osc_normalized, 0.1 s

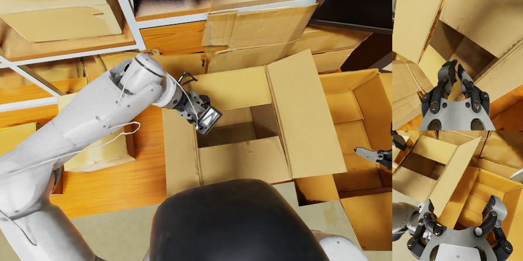R 253 -449 423, 75 33 -58, 40 -92 -1, 121. L 393 -68 333, -25 -68 -69, -56 68 -47, 0. Camera 190 13 950, 27 -4 -96, -16 -99 0

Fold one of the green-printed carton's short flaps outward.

[0.000, 0.000, 0.000, 0.000, 0.000, 0.000, -1.00, -0.020, -0.106, -0.111, 0.004, -0.009, -0.107, 1.00]
